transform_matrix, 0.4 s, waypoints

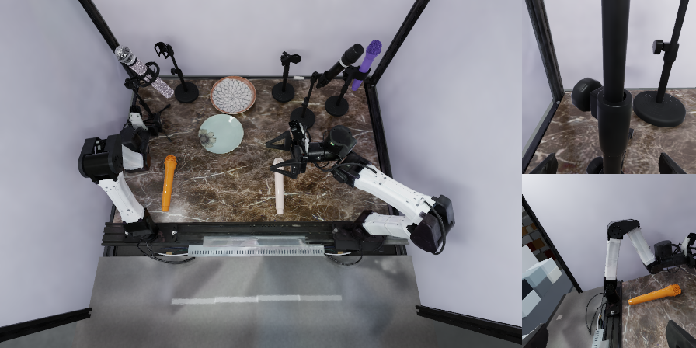R 164 -52 364, -10 99 3, 92 10 -38, 93. L 479 448 97, 99 -3 -10, -3 -100 1, 80. Camera -144 -14 1034, 35 -1 -94, -1 -100 1
right matrix: 0.386 0.917 -0.099 0.164 0.010 0.103 0.995 -0.052 0.922 -0.385 0.031 0.364; gripper: 0.093
left matrix: 0.105 -0.031 0.994 0.479 0.005 -0.999 -0.032 0.448 0.994 0.009 -0.105 0.097; gripper: 0.080

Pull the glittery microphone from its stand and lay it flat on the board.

left matrix: 0.105 -0.031 0.994 0.479 0.005 -0.999 -0.032 0.447 0.995 0.009 -0.104 0.097; gripper: 0.006
